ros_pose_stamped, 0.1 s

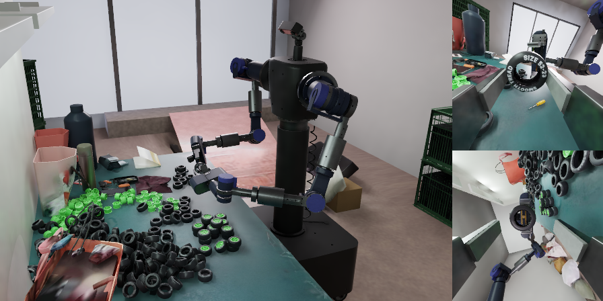R 443 21 165, 25 97 -7, -26 -1 -96, 75. L 456 82 164, 1 -100 0, -97 -1 25, 52. Camera 938 1739 885, -32 -88 -34, -94 34 0
right_pose: {position: {x: 0.4432, y: 0.0210, z: 0.1647}, orientation: {x: -0.710, y: 0.183, z: 0.002, w: 0.680}}
right_gripper: {position: 0.0747}
left_pose: {position: {x: 0.4565, y: 0.0819, z: 0.1644}, orientation: {x: 0.562, y: -0.432, z: 0.433, w: 0.557}}
left_gripper: {position: 0.0518}

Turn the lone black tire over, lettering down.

right_pose: {position: {x: 0.4497, y: 0.0436, z: 0.1681}, orientation: {x: -0.710, y: 0.182, z: 0.003, w: 0.680}}
right_gripper: {position: 0.0749}
left_gripper: {position: 0.0415}
